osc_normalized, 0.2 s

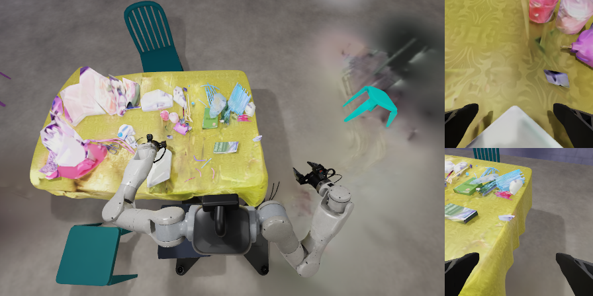R 252 -415 263, 76 28 -58, 34 -94 -1, 82. L 507 401 71, 57 5 -82, 10 -99 1, 82. Camera -19 -15 1275, 37 0 -93, -5 -100 -2

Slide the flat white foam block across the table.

[0.000, 0.000, 0.000, 0.000, 0.000, 0.000, -1.00, -0.003, 0.002, -0.002, 0.000, 0.000, 0.000, -1.00]
